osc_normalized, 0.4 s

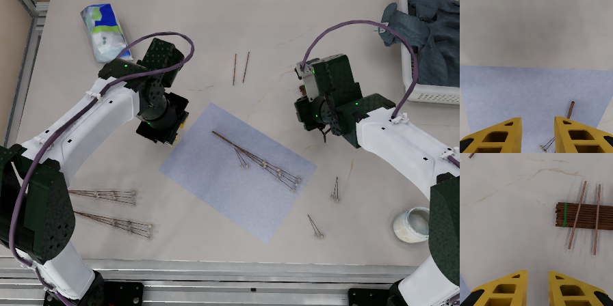R 409 -134 76, 52 21 -83, 40 -92 2, 13. L 341 153 86, 9 -12 -99, 89 -44 14, 20. Camera 0 -4 856, 35 5 -93, 3 -100 -4

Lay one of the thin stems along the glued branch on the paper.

[0.170, -0.163, -0.039, -0.031, 0.075, 0.007, 0.72, -0.090, 0.265, -0.009, 0.018, 0.026, 0.065, 0.39]
